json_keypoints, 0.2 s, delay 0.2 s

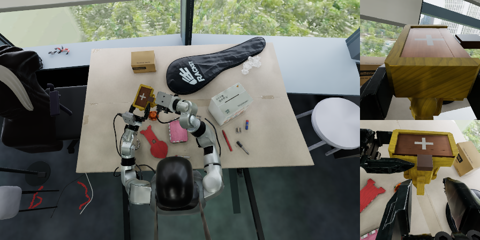R 368 55 261, 45 70 -55, 89 -35 29, 34. L 392 141 200, 88 -39 26, -44 -88 18, 62. Camera 3 -15 1039, 33 -2 -94, -6 -100 0
{"right": {"points": [313.6, -29.2, 327.2, 343.3, 64.7, 253.5, 391.9, 45.8, 269.1]}, "left": {"points": [285.7, 187.9, 169.4, 373.9, 105.1, 207.6, 409.9, 177.3, 192.8]}}

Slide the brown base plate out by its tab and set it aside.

{"right": {"points": [314.7, -24.9, 329.7, 343.2, 71.1, 257.9, 392.9, 50.0, 271.0]}, "left": {"points": [285.8, 188.2, 169.8, 382.9, 123.3, 204.2, 401.0, 159.5, 196.8]}}
